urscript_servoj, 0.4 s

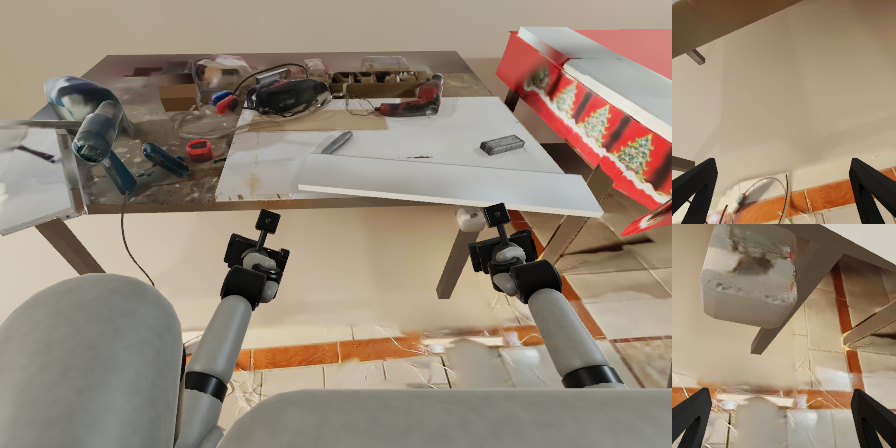R joints 11 23 1 -106 -2 35 0, 575 -312 -66, 81 -16 -56, 5 -94 34, 83. L joints 13 19 -7 -108 -6 36 3, 570 237 -78, 82 11 -56, -11 -94 -34, 83. Torso joints 560. Base. Camera 64 59 524, 70 0 -71, 0 -100 0
servoj([0.1961, 0.3958, 0.0186, -1.8569, -0.0357, 0.6076, -0.0058]) # right
rq_move(20) # right
servoj([0.2229, 0.3281, -0.1166, -1.8883, -0.1039, 0.6261, 0.0568]) # left
rq_move(20) # left
set_torso([0.560])
set_base([0.000, 0.000, 0.0000])

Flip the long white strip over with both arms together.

servoj([0.2601, 0.5178, 0.0255, -1.9009, -0.1071, 0.4674, -0.0096]) # right
rq_move(37) # right
servoj([0.2836, 0.3458, -0.2038, -1.9399, -0.2987, 0.5173, 0.0694]) # left
rq_move(39) # left
set_base([0.000, 0.000, 0.0020])
